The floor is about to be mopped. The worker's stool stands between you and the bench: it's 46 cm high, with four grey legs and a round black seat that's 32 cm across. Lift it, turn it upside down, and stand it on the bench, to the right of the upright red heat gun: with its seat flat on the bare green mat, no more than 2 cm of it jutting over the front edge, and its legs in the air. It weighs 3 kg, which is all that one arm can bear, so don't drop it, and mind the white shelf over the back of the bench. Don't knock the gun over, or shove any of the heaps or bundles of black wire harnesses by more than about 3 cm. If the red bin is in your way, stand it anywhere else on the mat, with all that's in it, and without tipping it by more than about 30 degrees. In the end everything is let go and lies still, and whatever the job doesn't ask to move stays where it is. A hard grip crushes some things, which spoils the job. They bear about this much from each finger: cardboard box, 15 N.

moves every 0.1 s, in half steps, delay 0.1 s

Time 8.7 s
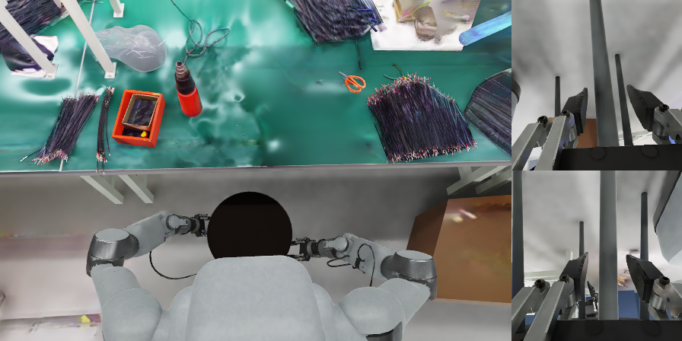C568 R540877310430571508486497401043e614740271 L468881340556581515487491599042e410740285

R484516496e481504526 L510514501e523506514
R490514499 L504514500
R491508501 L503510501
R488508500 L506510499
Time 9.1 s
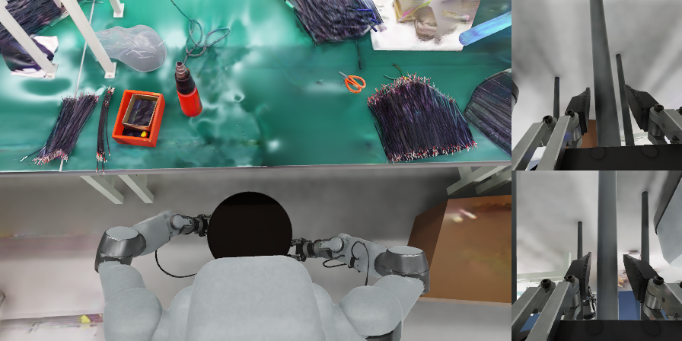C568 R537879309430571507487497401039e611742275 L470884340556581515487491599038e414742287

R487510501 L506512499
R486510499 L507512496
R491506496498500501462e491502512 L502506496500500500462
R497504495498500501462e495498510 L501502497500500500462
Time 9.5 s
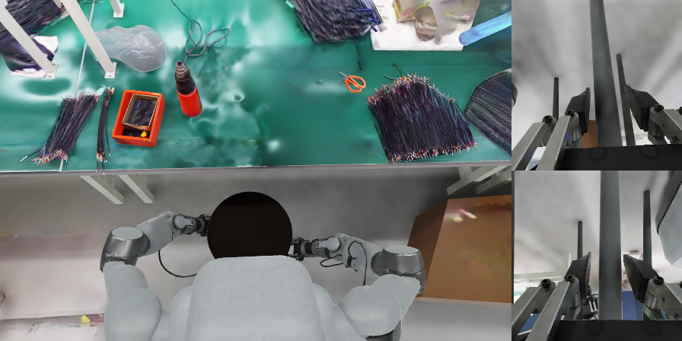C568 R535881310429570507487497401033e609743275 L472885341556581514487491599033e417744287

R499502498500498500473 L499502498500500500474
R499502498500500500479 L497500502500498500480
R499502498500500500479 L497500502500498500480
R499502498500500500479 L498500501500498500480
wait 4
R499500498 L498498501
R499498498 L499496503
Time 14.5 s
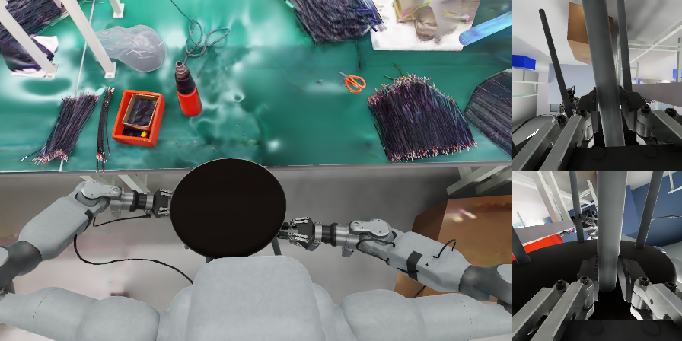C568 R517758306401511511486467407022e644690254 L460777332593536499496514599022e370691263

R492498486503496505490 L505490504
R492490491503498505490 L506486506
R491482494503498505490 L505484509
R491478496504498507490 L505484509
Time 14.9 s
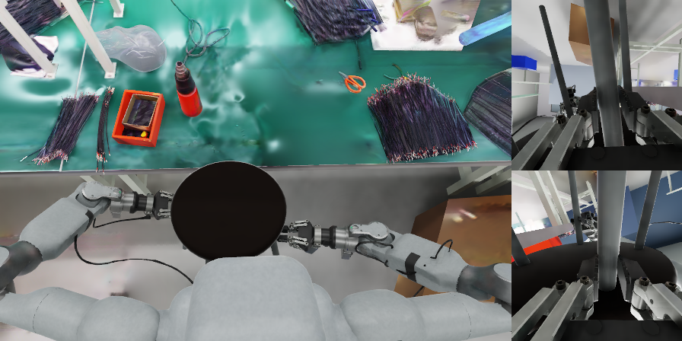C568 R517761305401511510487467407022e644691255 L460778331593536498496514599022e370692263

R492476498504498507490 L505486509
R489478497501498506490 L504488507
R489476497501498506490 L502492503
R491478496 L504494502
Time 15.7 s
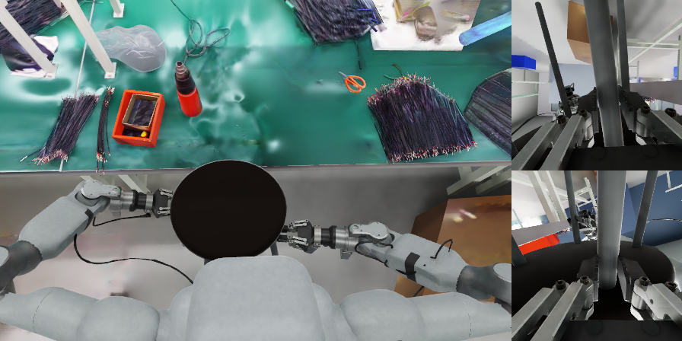C568 R517759305401509510488467406022e644691255 L460776333594535499496513599022e370692263

R497496499
R498496501
L502500496
L502500496
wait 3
R499492505 L502490499497500499490
R498484508497498502490 L500482500495500499490
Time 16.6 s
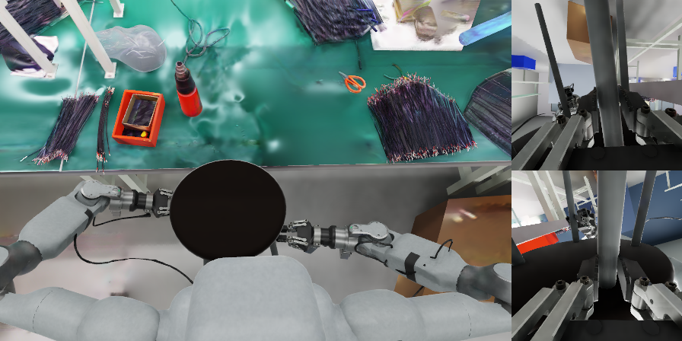C568 R516759304401508509488467406022e644691255 L460776333594535499496513599022e370691263

R496470516493498504490 L498464504493498497490
R497466523491496505490 L496454505491498496490
R497456530490496506490 L496438509489496493490
R499450533489494505490 L496428512488496491490
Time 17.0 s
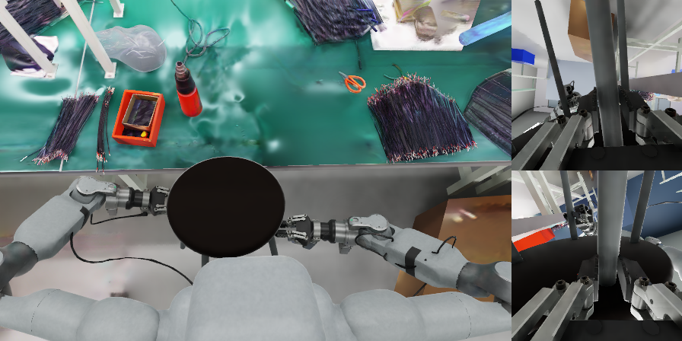C568 R515751307400504506493462408022e644691256 L458770333594534499494519598022e369690261

R502438541487496506490 L497414514485494491490
R499428545485496507490 L496404516485492491490
R499424548486496504490 L498400520487490489490
R497424549486496504490 L499402522485492488490
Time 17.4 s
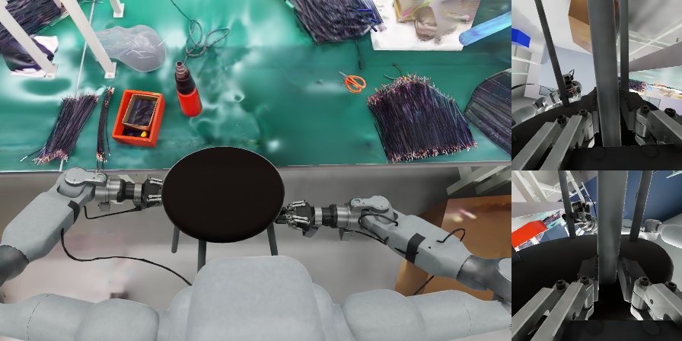C568 R514737314400499502499452412022e643691257 L456755337596528501489531595021e368686257

R496424551488498503490 L501404528487492487490
R495426553488500503490 L498406532488492488490
R495426557487502501490 L499408533488492488490
R496428559487502501490 L500408538489492486490
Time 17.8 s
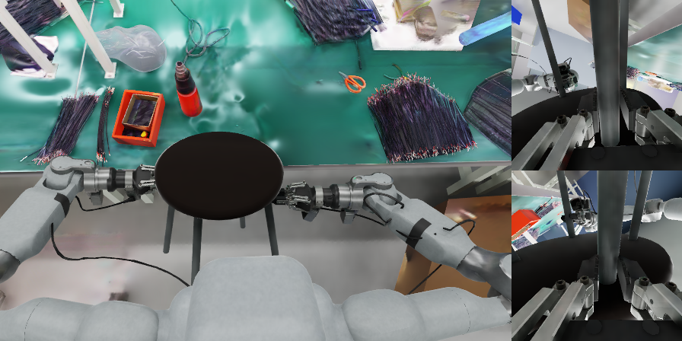C568 R512721322400496500502444418022e643691260 L455739343597522507484541590021e367684254

R497428565488502500490 L497410542489494486490
R497430568488504500490 L497410544489494486490
R496432570490506499490 L498410550490494483490
R497434572490506499490e489516532 L497410553490494483490
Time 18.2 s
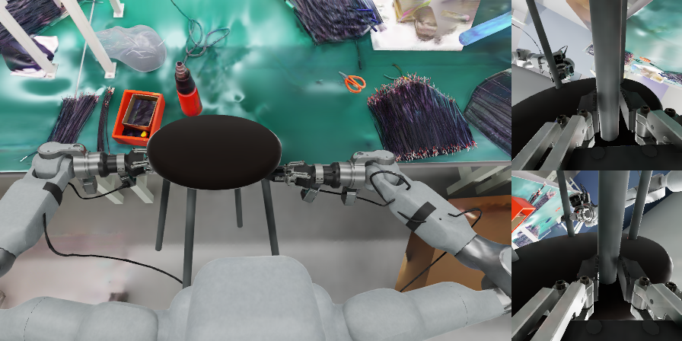C568 R510705332400495500503436423022e642691265 L453724352598515512482550585021e367683255

R496438575490506499490e485518537 L497412556490494483490e507512526
R495438576489508502490 L495410557491494482490e508512528
R496440578489510502490 L496412559494494478490
R498440577489510502490 L498416558493496476490
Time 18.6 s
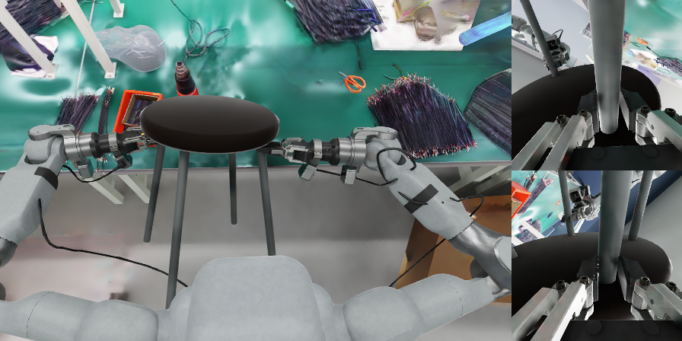C568 R507691344400494504502430429022e639694273 L451710364598506519481558579021e369684260

R500442573488510503490 L501420551493498476490
R501446567486510504490 L502424546490498476490
R504462552490508504490 L504438530492500479490
R506474541492506502490e496480516 L506450517495502484490
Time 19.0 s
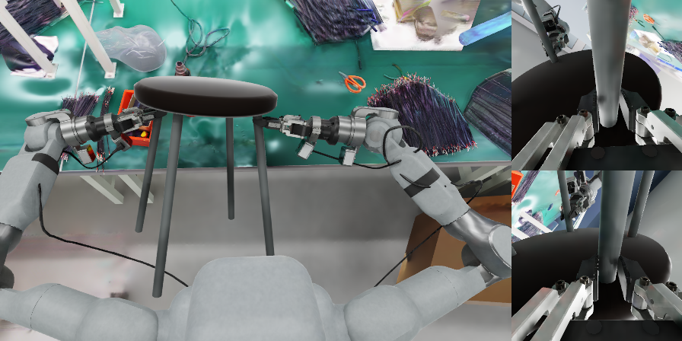C568 R506679355401491509501424435023e636694279 L450700375597494524486566574021e370685266

R507490526496504500490e498482508 L505464504498502489490
R507500519 L506474499501504495490
R507508515 L506480494502504496490
R508508514 L506480494
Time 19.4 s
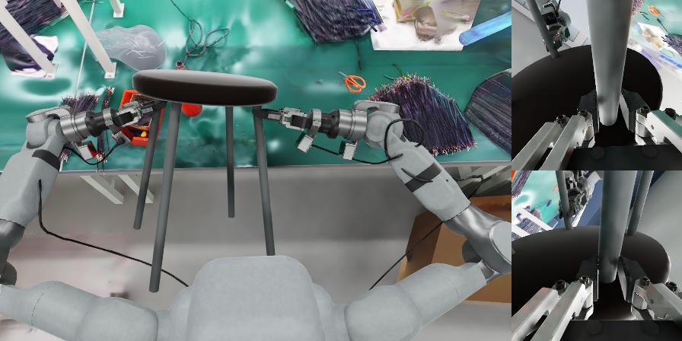C568 R505676358401490510501422437023e636692281 L450697378596491525488568573021e371686268

R508508514 L506480491
R508508514 L506480491
R508508514 L506480491
R508508514 L506480491
R508508514 L506480491
R508508514 L506480491
R508508514 L506480491
R508508514 L506480491
R508508514 L506480491
R507502519497506499490 L508476498500504493490
R507498526497508502490 L507472503498504489490
R507490535494512506490 L510464513495504484490
R508486540491516508490 L510460517491504482490
R510484550486518508490 L513456525489504478490
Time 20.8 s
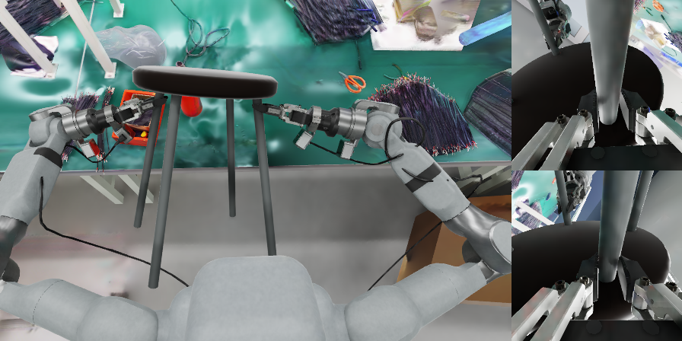C568 R505673361402486516501421439023e636692281 L451695381596487526491570570021e372687270

R511482557485518509490 L517454527486502478490
R518478568480516513490 L521452527481500476490
R522476571478514514490e495492515 L524446523478500476490
R522486555485510509490e496490509 L524456509485502483490
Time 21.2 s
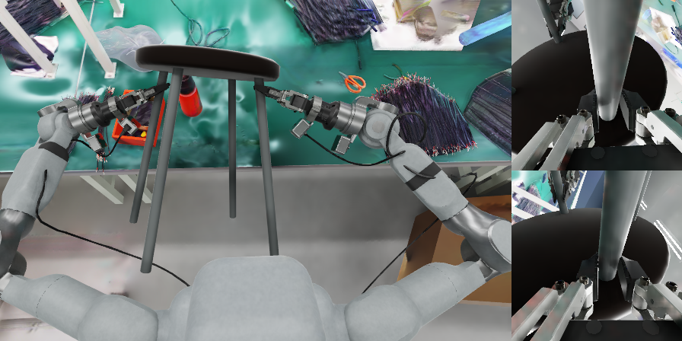C568 R507667371406480528503414450023e635692282 L452691388592479532498580560021e373688274

R530488549482508509490 L534458494483502484490e497480495
R538490554473508509490 L540454489475500482490e491474485
R547490553469506510490 L551452476472502484490
R552494543469504510490 L556450466471504483490
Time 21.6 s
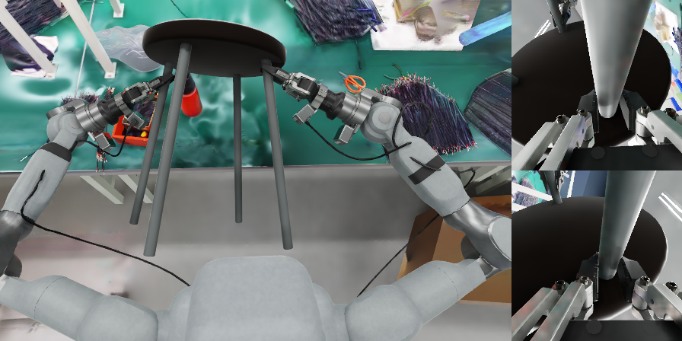C568 R511662380410477537510407465023e635690283 L456688391588477541502589545022e372685272

R554498535469500510490 L560448456472506482490
R554500530467500508490 L562448453473506483490
R552504527466498506490 L560448452472508482490
R549504522469494507490 L558446453472510482490
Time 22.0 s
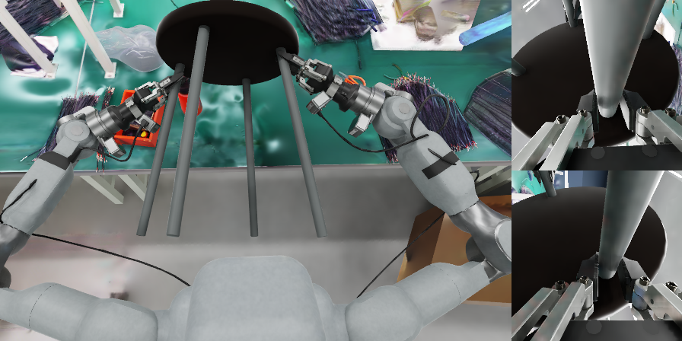C568 R520659386412478542518402488023e636688281 L464685387585480550511597521022e370683266

R546508521469492507490 L555446459475510482490
R500500500500500500490 L500500500500500500490
R500500500500500500490 L500500500500500500490
R494504487492492502478 L483504506507500503490
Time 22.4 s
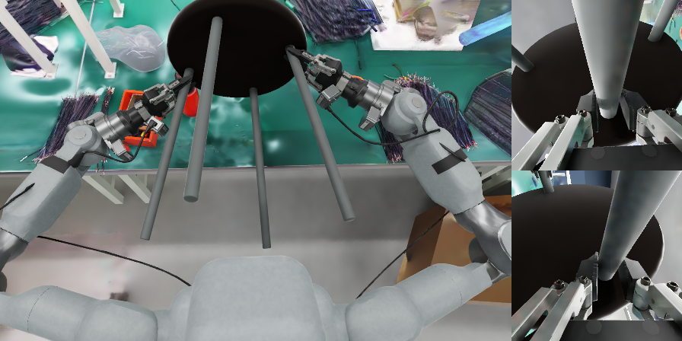C568 R524662389412483544520402502023e637687280 L469687386583485553515599505022e369682264

R509498499497496502479 L480488503505502497490
R511490503503500501479 L483484503504502495490
R515488505 L488482503505502497490
R518488506 L491480501505500497490
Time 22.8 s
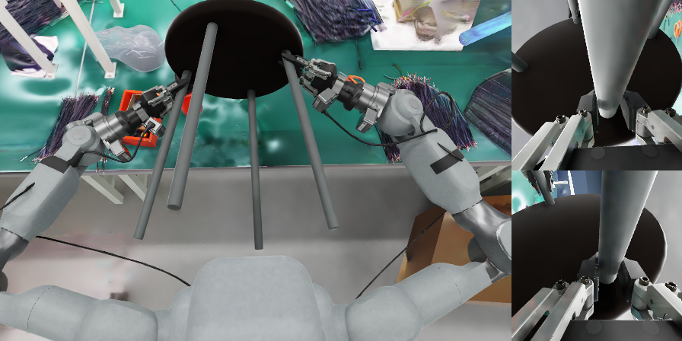C568 R521663387410484542521402507022e636687281 L467689386584486553514599506022e369682264

R518488506 L490480499
R516490507 L490482499
R513490506 L488482500
R514494508 L489486502
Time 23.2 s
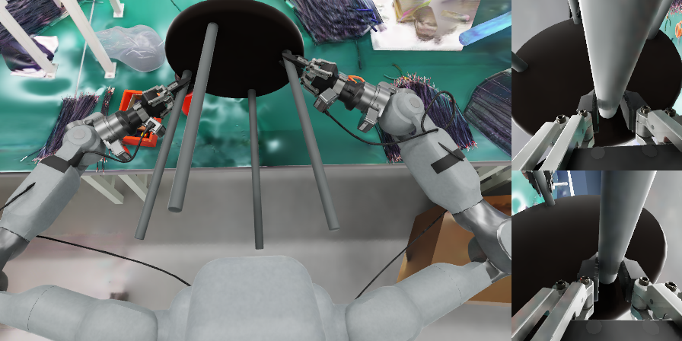C568 R522663387410484541521402506022e637687281 L468689386584485552514599506022e369682264

R512496509 L490488504
R512496509 L489490505
R512498509 L489492505
R515498512497502499490 L493492504499498498490
R518498515493502500490 L498494504496498498490
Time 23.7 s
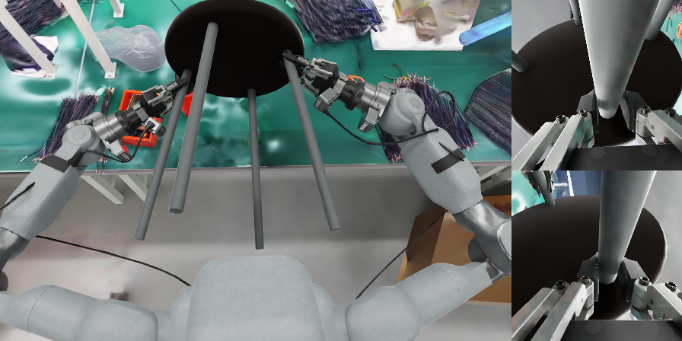C568 R522662387410483540521402506022e637687281 L468688386584484552515599507022e369682264

R524498520487502498490 L507496503489496497490
R527500526485502498490 L511500503486496497490
R533500527482502497490 L516504500482496497490
R535502530479502496490 L519508500476496496490
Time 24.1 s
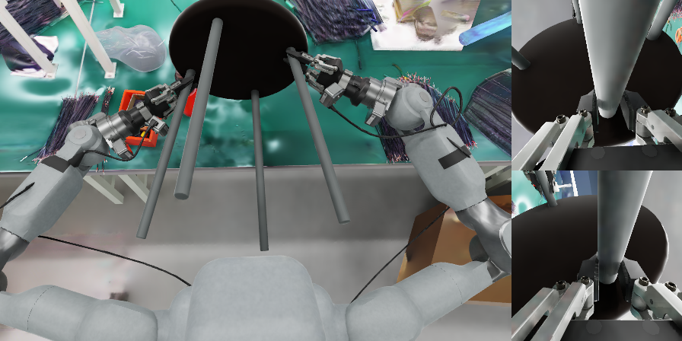C568 R525662389409488541519403515022e636686281 L471687386583487554517599498022e369682264

R541506536474502495490 L526510500472498496490
R544508541469500495490 L532512502470498497490
R548516544468502498490e490504518 L534516505471498499490
R549524545468504498490e490510518 L533518508469500500490
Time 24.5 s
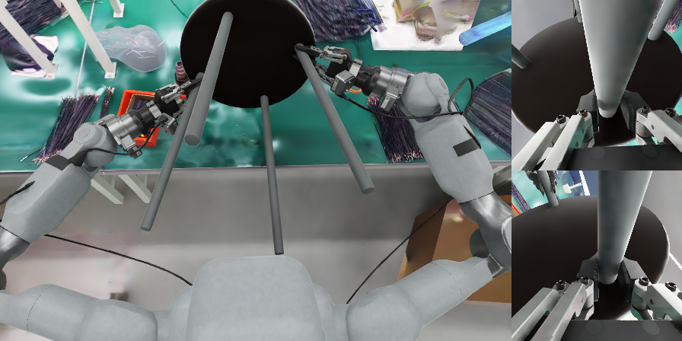C568 R530664394409500540515407535022e635683284 L477690386582496557520596478022e370680265

R548532544468504501490 L529522508468502501490
R545536543468504501490 L527524509471502502490
R539542542468506501490 L521528511471502502490
R536546539468506501490 L516532511469502503490
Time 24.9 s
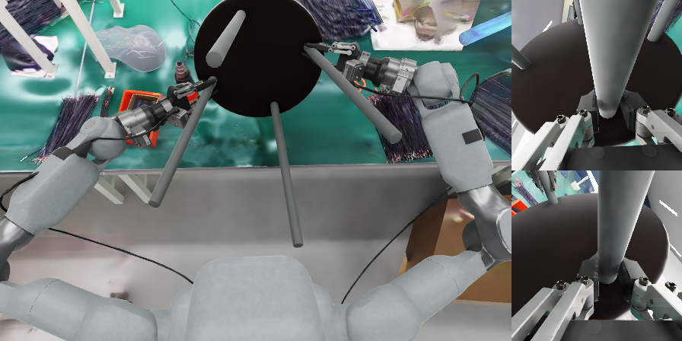C568 R537672402409510540515418555022e633684288 L484694386582509556520588457022e371679271

R531550535469504503490 L510534513469502503490
R529552532469504503490 L508536514469502503490e512504528
R526558531468504501490 L503540512469502503490e512506528
R524562528468504501490 L502544511469502503490
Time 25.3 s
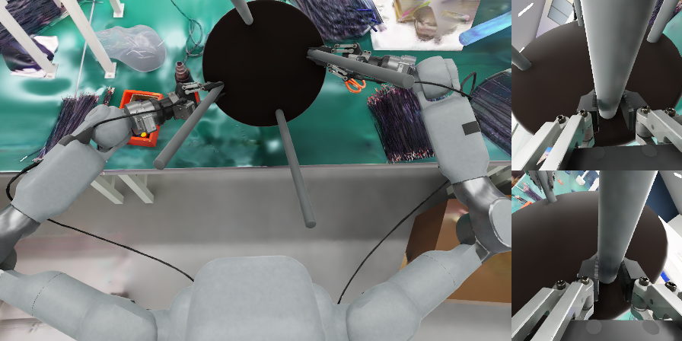C568 R541682408410519539517433572022e630685292 L487700388583522551519575437022e374678277

R522566524469504503490 L498548513468502505490
R522568524469506503490 L497548511468502505490
R518570522466506502490 L495548510467502504490
R516572518466504502490e479524522 L494552509467504504490
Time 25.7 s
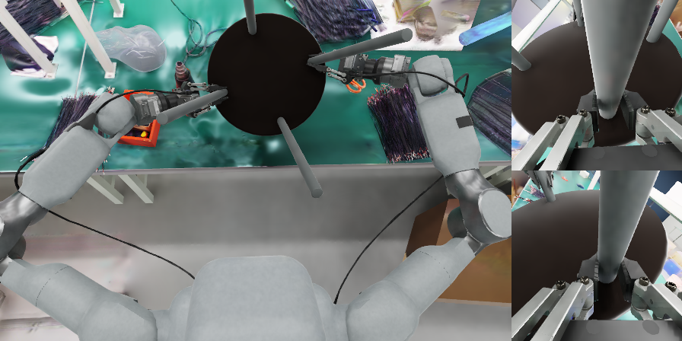C568 R543695412410527535519451585022e627686296 L489707389583534544517559421022e377678283

R517576516467504504490e479526522 L492552510470504504490
R516576514470504504490 L492554510470504504490
R514546508480504503490 L490534506480502503490
R513550506480504503490 L489538505480502503490
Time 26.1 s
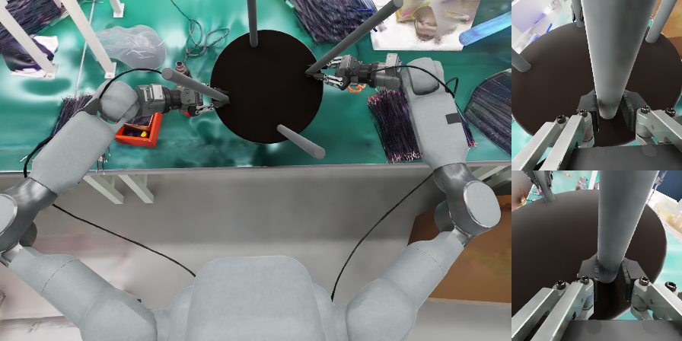C568 R544709415411533531522471593022e622690301 L489715391584543534515542410022e382678290

R512562504475502501490 L488546503473502502490
R512560504479502501490 L488544503479502504490
R513562502479502501490 L488548503479502504490e518518522
R513568499475502501490 L489552502476502503490e521522527
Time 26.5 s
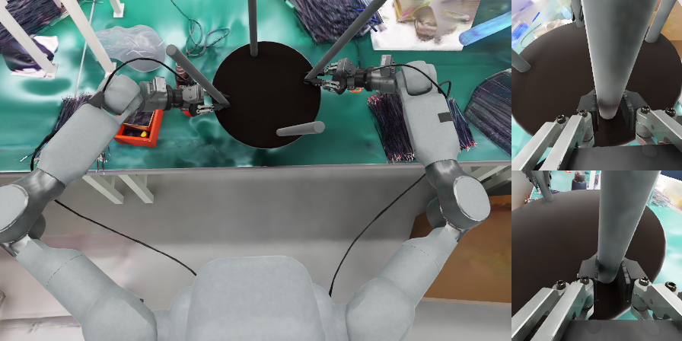C568 R544719416411536527523484596022e619692304 L489721392583548527513529405022e385678295

R513568499477502500490 L489554502478502502490
R513564499482502502490 L488554503482502502490
R512558500487502501490 L488550503484502500490
R511558498487502501490 L487550498487502501490
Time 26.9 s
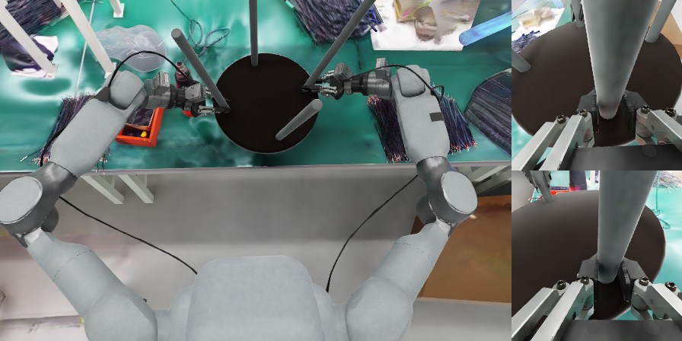C568 R545730417411539524524497597022e615695308 L489730393583552519512517402022e389682300

R511548495488500500490 L488544496488502500490
R511538495490500499490 L488534496491502501490
R513532494493500500490 L490528495492502502490
R513528494 L490526495494502501490
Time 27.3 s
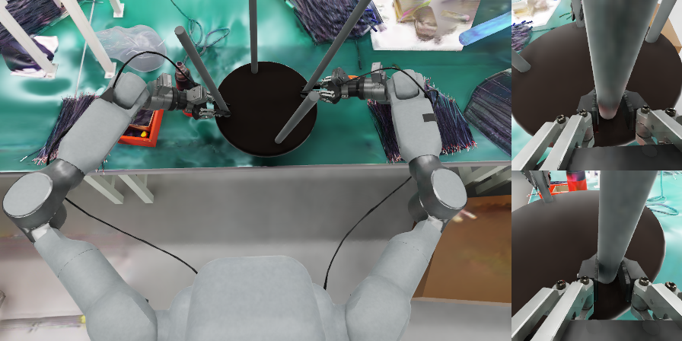C568 R545738417411540522525503597022e612697310 L489736393583553516512511401022e392684302

R512526493496500500490 L490526495494502501490
R510524494 L487524494
R510522494496500500490 L487522494
R510522494 L487522494496502500490
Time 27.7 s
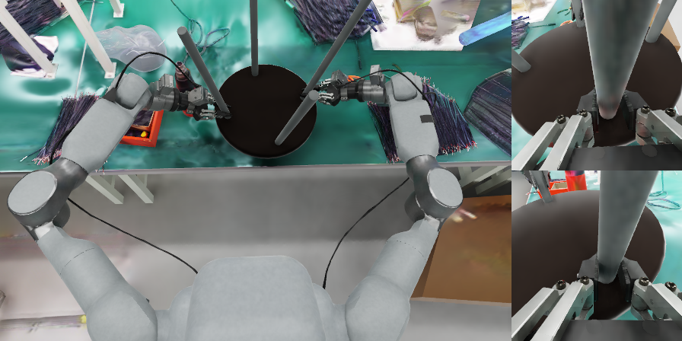C568 R545741417411540522525504597022e610698311 L490739394583553515512509401022e393685303

R510520494495500499490 L489520493
R510514494 L489516493
R510510494 L488510491
R512506493 L490508492
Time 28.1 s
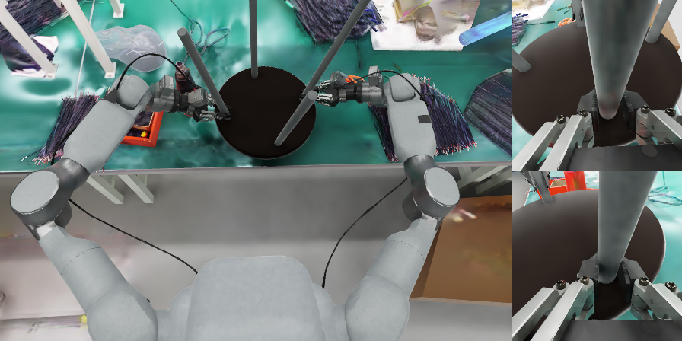C568 R545743417411541521526506596022e609699311 L489741394583553515512508401022e394686304

R512506493 L490508492
R512506493 L490506492
R512506493 L490506492
R512506493 L490508492
R512506493 L490506492
R512506493 L490506492
R512506493 L490508492
R512506493 L490508492
R512506493 L490506492
R512506493 L490506492
R512516493 L488516491496502500490
R509526492496498498490 L488526491495502499490
R509538492493498497490 L488538491492502498490
R509542492492498495490 L488542491491502496490
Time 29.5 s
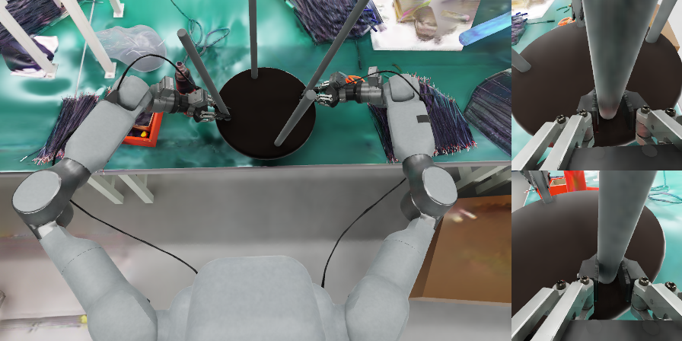C568 R545745418411541521526507596022e608699312 L489743394584553514512507401022e394687304

R511532491493500497490 L489532490492502498490
R511528491 L488526491
R510526494 L489524493
R510526494496498498490 L489524493
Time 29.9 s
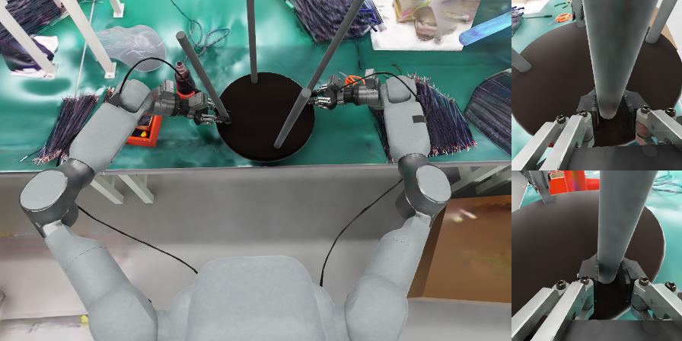C568 R545750418412543520526509596022e606701313 L489748394585552513513504401022e396689305

R510526494 L489522490
R513524494 L490522492
R513520494 L490518492
R512520493 L489518490
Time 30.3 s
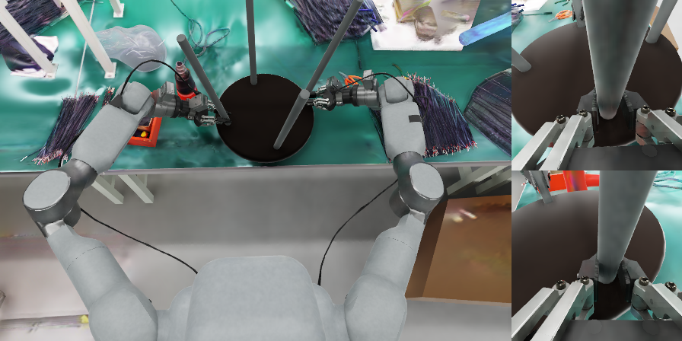C568 R544753418412543519525509596022e603702315 L489750395585552513513504401022e396691305

R511520491 L489518490
R513518490499500498522 L489514490498504501521
R513514490499500498522 L491510489498504501521
R509514488497498499518 L491510489497502502518
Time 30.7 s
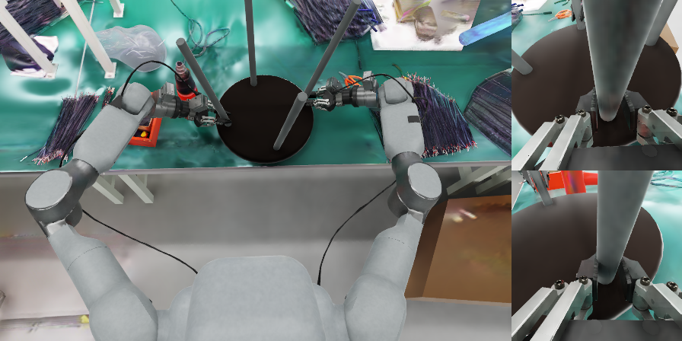C568 R546753420412543521527508596030e602702315 L489750396585551514513505401030e397691306

R497528476493494497505 L494528478493504504506
R493532474492494495500 L495530477493504504500
R494530475493494497500 L495524484
R497524480496496498500 L496514490
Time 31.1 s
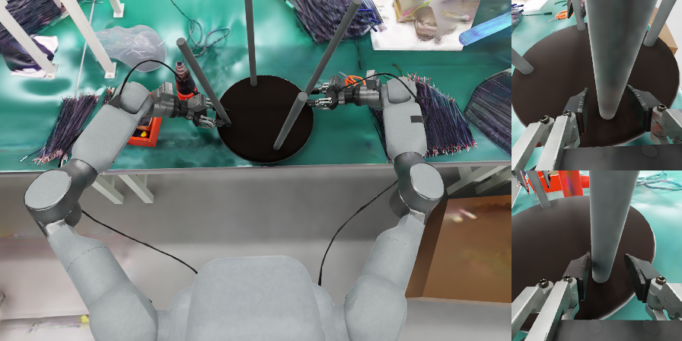C568 R546752419412543521527508596042e603702315 L488751395585551513513503401042e397691306

R498518489 L499508494
R499508494e498494504 L500504496
R501504497e496492505
hold
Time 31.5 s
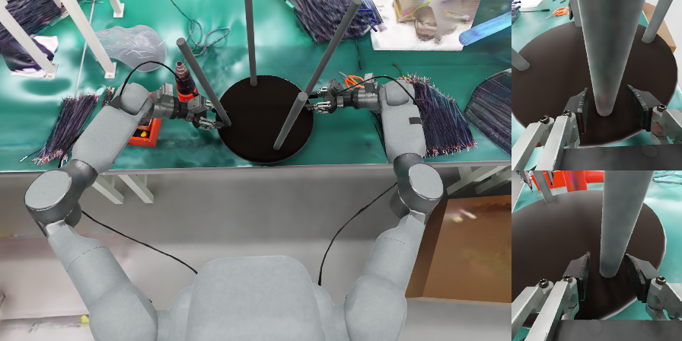C568 R546755418412543519526510596042e603702315 L488752394585552512512503401042e397691306

hold
hold
hold
hold
R512492497500502500509 L488492500500498500508
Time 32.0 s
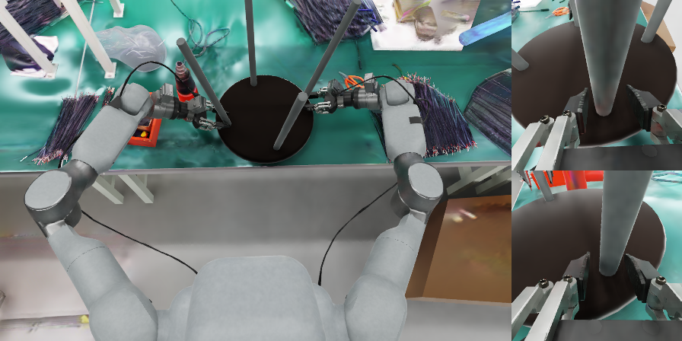C568 R546755418412544519526509596042e604701314 L488752394585552512512502401042e396691305

R526486493500504500509 L477486497500496500508
R544474485500508500507 L459470494502492499506
R552466478500510500500 L450456491502488499500
R540468478500508500500 L457460491502490499500
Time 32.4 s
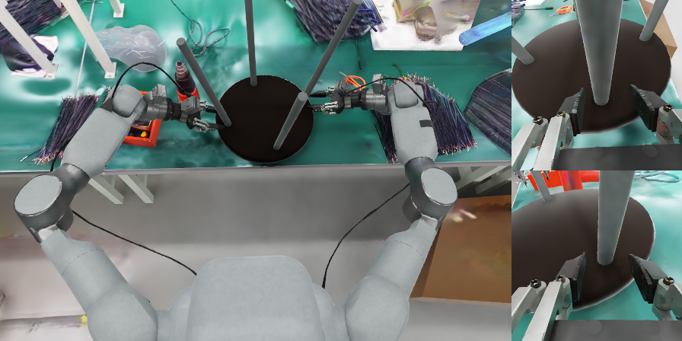C568 R554752416414544524531509595050e611699309 L481749393584552515516502401049e391689301

R533460459501508502500 L464450468502490499500
R535448434501512502500 L461438444502486499500
R544442415498512501506 L458426427502486499506
R530444407498510501506 L470426420502488499506
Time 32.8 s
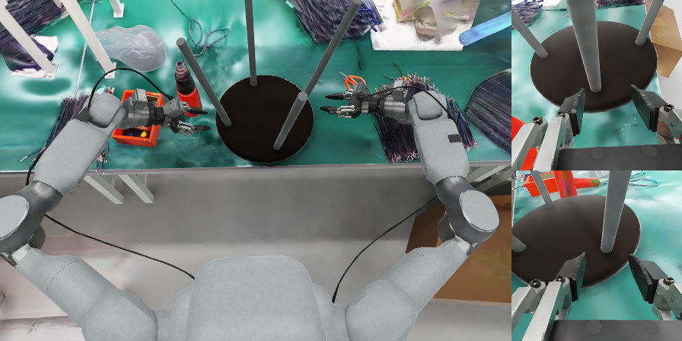C568 R565743408417544533541509591051e627694294 L471740385582553524527502404050e381685288

R510456428501506502505 L485444437502492499505
R505470447501502502500 L493460458502496499500
R494490471 L499478479
R495498489 L500488496e496508490
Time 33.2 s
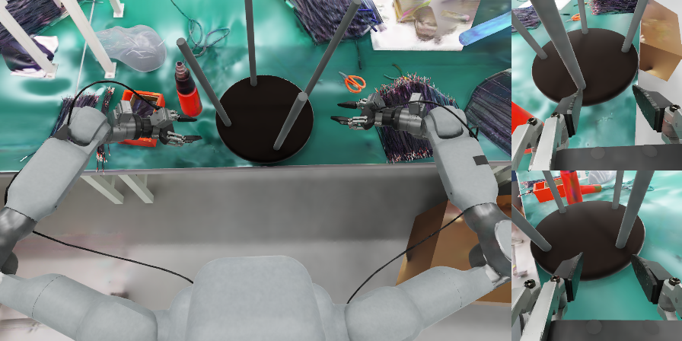C568 R569735396418544537545509589056e638690278 L467731374580552528532502405056e373682274

R495504496 L501494502e499510498
R498504497
R498504497
R498502497
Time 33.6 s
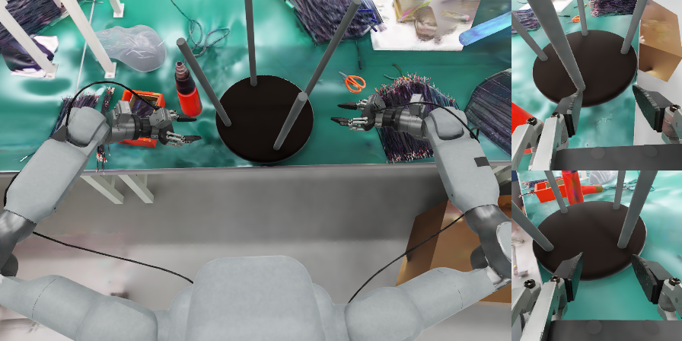C568 R569735396418544537545509589056e638690277 L467730374580552528532502405056e372682273

hold
hold
hold
hold
hold
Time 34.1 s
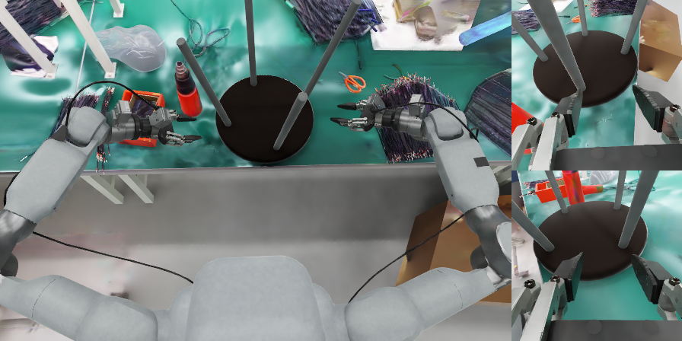C568 R569735395418543537545509589056e638690277 L467730374581552528532503405056e372682273

hold
hold
hold
hold
